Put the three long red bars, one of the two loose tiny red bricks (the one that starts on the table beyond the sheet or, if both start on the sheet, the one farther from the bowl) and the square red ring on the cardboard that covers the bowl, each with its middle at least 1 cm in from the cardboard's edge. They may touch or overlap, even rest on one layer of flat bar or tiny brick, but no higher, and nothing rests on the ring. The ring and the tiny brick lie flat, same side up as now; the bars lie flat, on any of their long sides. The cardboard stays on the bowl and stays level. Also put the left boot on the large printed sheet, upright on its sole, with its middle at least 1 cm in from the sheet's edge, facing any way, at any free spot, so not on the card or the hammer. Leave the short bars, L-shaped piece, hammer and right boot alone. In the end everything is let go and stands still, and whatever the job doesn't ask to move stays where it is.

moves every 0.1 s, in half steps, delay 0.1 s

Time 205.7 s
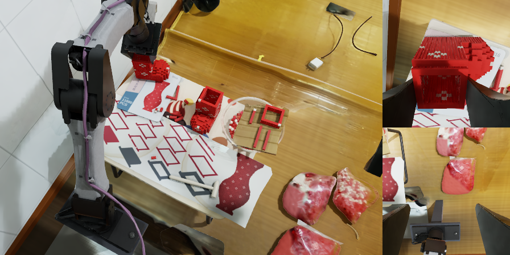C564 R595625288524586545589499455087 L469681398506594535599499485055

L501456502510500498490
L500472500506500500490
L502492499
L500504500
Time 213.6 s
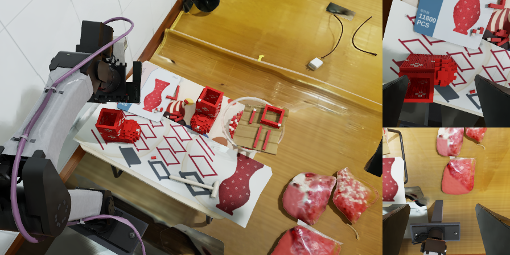C564 R595625288524586545589499455087 L462669356511589543599490497087

L567496552487466488500
L572500554485464489500
L549498539491470493500
L550502537492470495460
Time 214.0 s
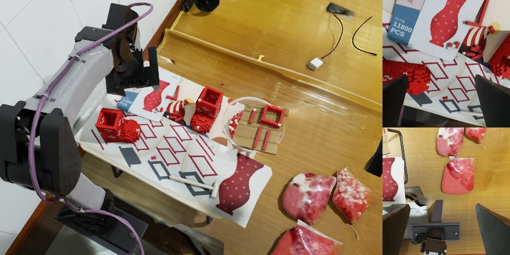C564 R595625288524586545589499455087 L473670363512593536598484511087

L556506536492470496460
L572514543490470495460
L554514531490474497471
L554516529491474499480
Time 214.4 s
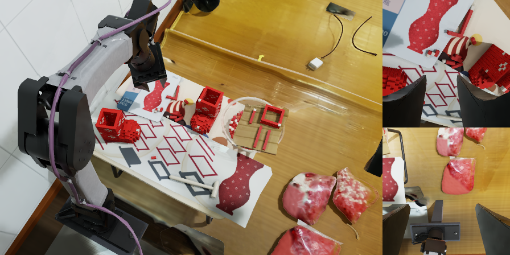C564 R595625288524586545589499455087 L483674368511595530596482522025

L558518529492472501494
L571526535490472502500
L553524523493476503500
L551528521493474503500
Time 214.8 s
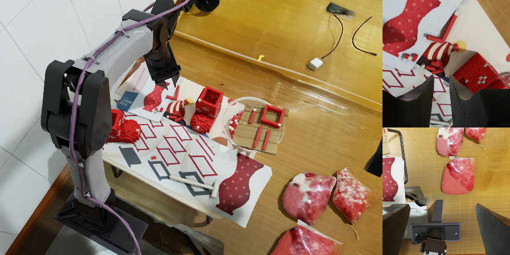C564 R595625288524586545589499455087 L493679371509597524593483533019

L551528521493474505500
L555532522493476505500
L537524514496482506500
L522524509496486508500
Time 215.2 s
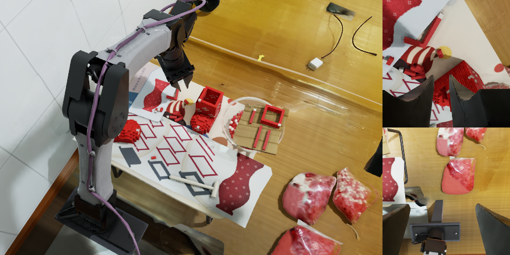C564 R595625288524586545589499455087 L501684374507598519590485542019

L512522508498488507500
L511524507496490508500
L508526504496494508500
L506522504497496510500
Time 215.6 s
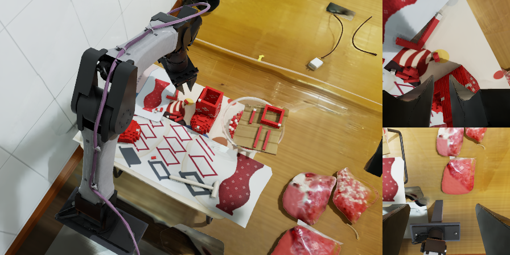C564 R595625288524586545589499455087 L501688374505599516588488546019

L503518503499498509500
L503516503499498509500
L503516501499498509500
L503520501497498510500
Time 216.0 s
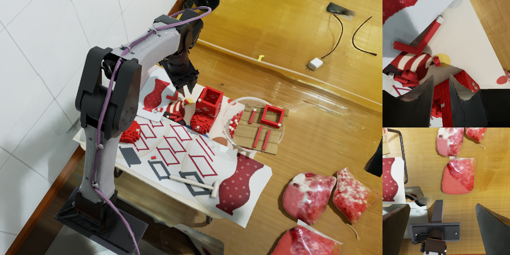C564 R595625288524586545589499455087 L501691373503599514588490547019

L503518501497498510500
L503512503500498506500
L503504503502498506500
L503500501502498506500
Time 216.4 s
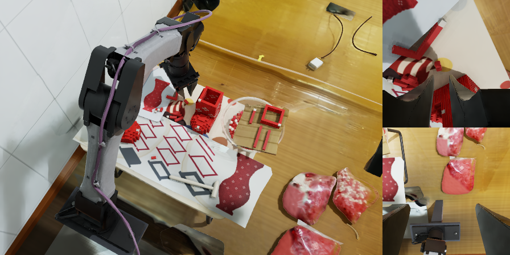C564 R595625288524586545589499455087 L501693373503599512588492547019

L501500502502498506500
L501510502499492509500
L500520500497484510500
L500532500495486510500
L497536497493490511500
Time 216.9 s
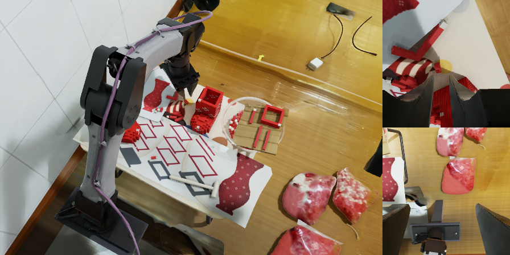C564 R595625288524586545589499455087 L502695373500599511586494551019

L497530497495494508500
L499520498496496508500
L501510502498498507500
L501506502500498506500
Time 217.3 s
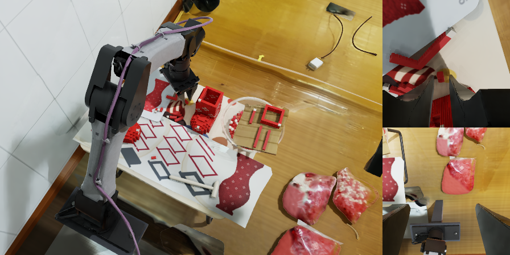C564 R595625288524586545589499455087 L501699372498600507585498553019

L501504504
hold
hold
hold
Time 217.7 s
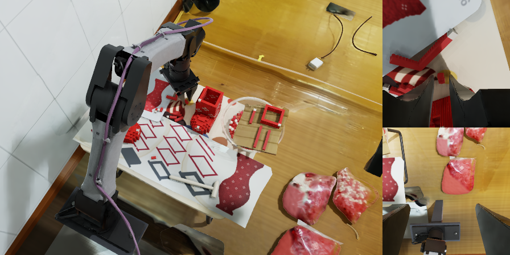C564 R595625288524586545589499455087 L501699372497600507585499553019

hold
hold
hold
hold
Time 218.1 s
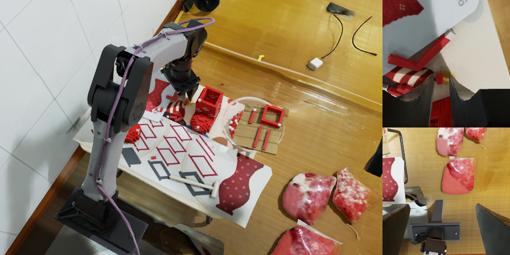C564 R595625288524586545589499455087 L501700373496600508585500553019

L500500500500500500481
L501500497500500500481
L499500498500500500493
L499500498500500500493
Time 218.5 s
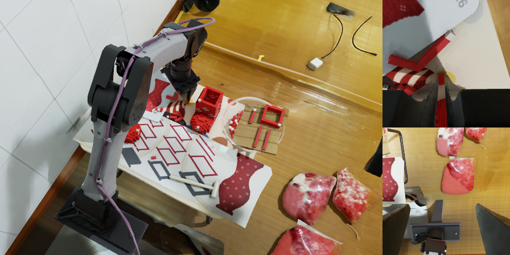C564 R595625288524586545589499455087 L501700373495600508585500553008

L500490500501500497493
L503480503505500496493
L505464507509500495493
L505448509512500493493
L507432512516500492493
L508416514519500489493
L508422514519500489493
L506438511516500492493
